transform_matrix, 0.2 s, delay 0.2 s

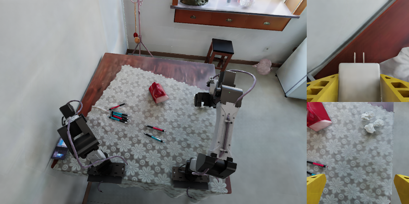R 277 -274 322, 49 -1 -87, 0 -100 1, 94. L 255 467 53, 41 38 -83, 67 -74 -1, 49. Camera -190 -15 968, 57 1 -82, 6 -100 3
right matrix: 0.872 -0.003 0.490 0.277 0.005 -1.000 -0.014 -0.274 0.490 0.015 -0.872 0.322; gripper: 0.094
left matrix: 0.622 0.670 0.405 0.255 0.551 -0.742 0.381 0.467 0.556 -0.013 -0.831 0.053; gripper: 0.049

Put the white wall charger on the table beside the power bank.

right matrix: 0.871 -0.002 0.491 0.277 0.006 -1.000 -0.014 -0.274 0.491 0.015 -0.871 0.322
left matrix: 0.631 0.650 0.423 0.254 0.537 -0.760 0.367 0.470 0.560 -0.005 -0.828 0.035; gripper: 0.007
